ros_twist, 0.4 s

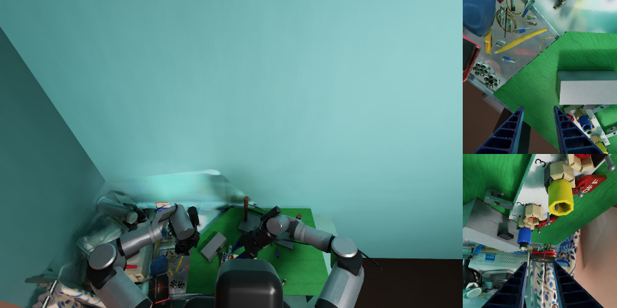R 335 11 188, -17 63 -76, -95 -32 -6, 33. L 339 215 222, 2 3 -100, 78 -63 0, 39. Camera -65 0 1267, 71 3 -71, 2 -100 -2

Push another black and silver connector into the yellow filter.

right_twist: {linear: {x: -0.036, y: -0.105, z: -0.009}, angular: {x: -0.31, y: -0.24, z: 0.17}}
right_gripper: {position: 0.034}
left_twist: {linear: {x: 0.000, y: 0.000, z: 0.000}, angular: {x: 0.00, y: 0.00, z: 0.00}}
left_gripper: {position: 0.040}
